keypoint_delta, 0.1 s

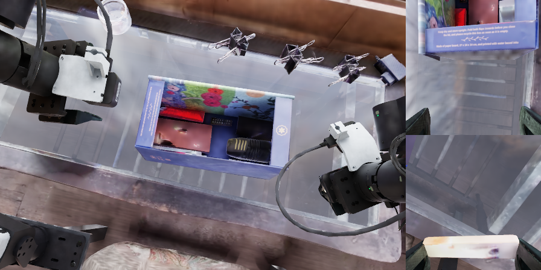R 269 510 54, -1 100 7, 94 -2 35, 70. L -158 424 188, 44 90 9, -13 16 -98, 71. Camera 625, 3 96 28, 100 -3 0

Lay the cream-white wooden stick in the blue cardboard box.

R455452520516500472481502513 L500500500501499505500500496
